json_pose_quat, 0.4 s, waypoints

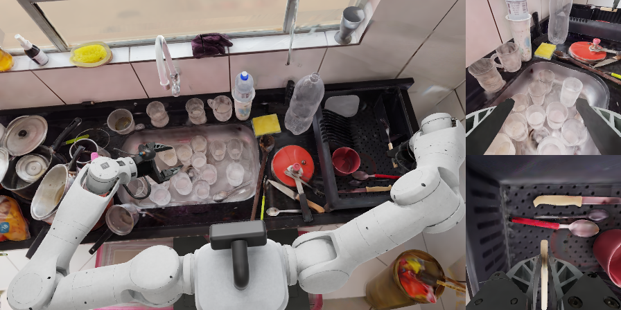R 316 -588 123, 3 1 -100, 1 100 1, 8. L 382 188 183, 39 -72 -57, -88 -47 0, 82. Camera -7 5 1182, 35 -1 -94, -8 -100 -1
{"right": {"position": [0.316, -0.588, 0.123], "rotation": [0.017, 0.004, 1.000, 0.007], "gripper": 0.008}, "left": {"position": [0.382, 0.188, 0.183], "rotation": [0.238, 0.760, -0.456, 0.397], "gripper": 0.082}}

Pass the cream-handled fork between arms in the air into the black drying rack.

{"right": {"position": [0.318, -0.600, 0.045], "rotation": [0.017, 0.007, 1.000, 0.001], "gripper": 0.000}, "left": {"rotation": [0.237, 0.760, -0.457, 0.397]}}
